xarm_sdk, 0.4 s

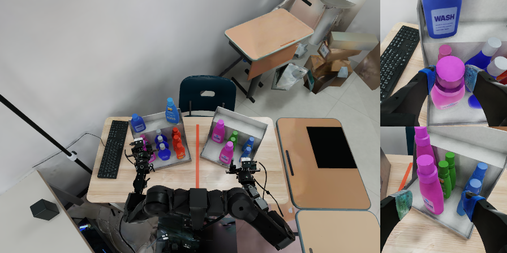R 262 -212 276, 93 9 -35, 9 -100 0, 59. L 345 305 258, 86 23 -46, 26 -97 0, 34. Camera -180 11 1345, 51 3 -86, 3 -100 -2
right.set_servo_cartesian([262.1, -212.0, 276.3, 179.3, -69.7, 6.0])
right.set_gripper_position(549)
left.set_servo_cartesian([345.2, 305.4, 257.8, 179.8, -62.9, 15.3])
left.set_gripper_position(318)

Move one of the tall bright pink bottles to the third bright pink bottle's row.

right.set_servo_cartesian([262.2, -212.0, 276.2, 179.2, -69.7, 6.0])
right.set_gripper_position(557)
left.set_servo_cartesian([345.7, 307.1, 264.7, 180.2, -64.5, 14.9])
left.set_gripper_position(5)
